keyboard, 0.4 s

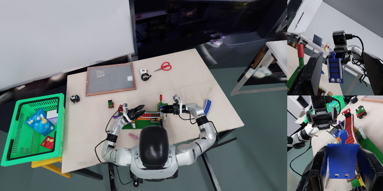R 94 923 447, -98 17 6, 15 57 81, 39. L -23 892 439, 84 -42 33, 7 -52 -85, 52. Camera 1095, -2 86 51, 100 2 0

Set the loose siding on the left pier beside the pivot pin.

R> a33 r37 w9 i2 e6 j23 x39
